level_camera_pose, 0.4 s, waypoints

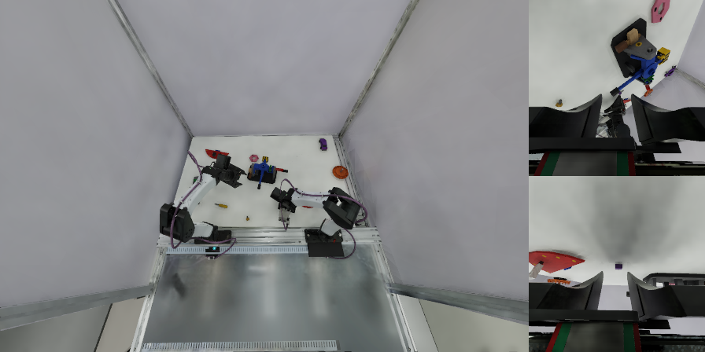R 131 938 373, 11 94 32, -97 3 26, 47. L -144 815 439, 29 86 42, 45 -51 73, 56. Camera 970, -2 87 49, 100 2 0
R533735343511594532403503526047 L464704360529586542545449573056

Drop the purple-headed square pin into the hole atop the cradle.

R532737345508594532403500526047 L464704360529586542545449573057
